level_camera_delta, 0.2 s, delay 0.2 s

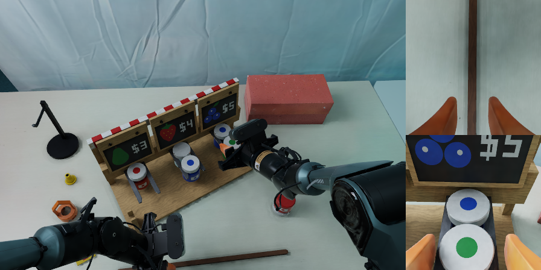R 81 647 456, -43 50 75, 87 1 50, 64. L -72 685 172, 43 90 5, 11 0 -99, 29. Camera 746, 0 80 60, 100 0 0

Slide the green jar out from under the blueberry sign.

R498499500501499499501 L500500500500500500501
